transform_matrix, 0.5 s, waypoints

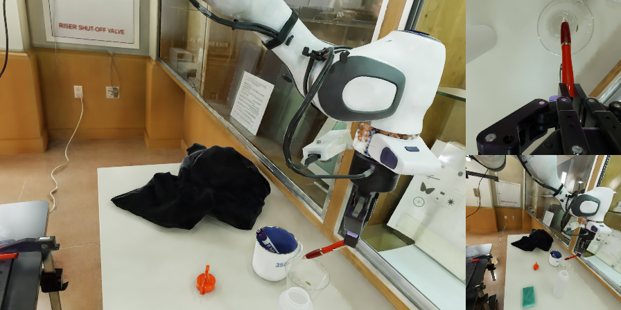R 711 -162 204, 0 -1 -100, 87 50 -1, 10. Camera 284 -464 545, 43 81 -41, 90 -42 12
matrix: -0.501 0.866 0.002 0.711 0.866 0.501 -0.014 -0.162 -0.013 -0.005 -1.000 0.204; gripper: 0.010

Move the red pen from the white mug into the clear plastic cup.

matrix: -0.492 0.871 -0.005 0.707 0.871 0.492 -0.020 -0.158 -0.015 -0.015 -1.000 0.151; gripper: 0.000
